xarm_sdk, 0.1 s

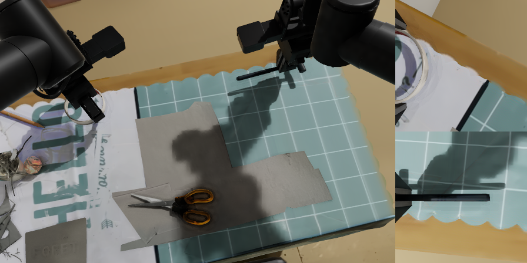R 544 -237 42, 0 0 -100, 100 9 0, 9. L 534 219 27, 0 0 -100, -87 -50 0, 88. Camera 160 39 756, 34 -7 -94, -19 -98 0
right.set_servo_cartesian([544.0, -237.4, 42.1, 180.0, 0.1, 95.4])
right.set_gripper_position(69)
left.set_servo_cartesian([534.1, 219.0, 27.0, -179.9, -0.1, -59.9])
left.set_gripper_position(700)

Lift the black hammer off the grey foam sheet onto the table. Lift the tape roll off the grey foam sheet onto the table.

right.set_servo_cartesian([550.9, -239.0, 40.3, 179.7, 0.5, 95.3])
right.set_gripper_position(0)
left.set_servo_cartesian([536.4, 225.0, 24.3, -180.0, -0.1, -59.5])
left.set_gripper_position(598)
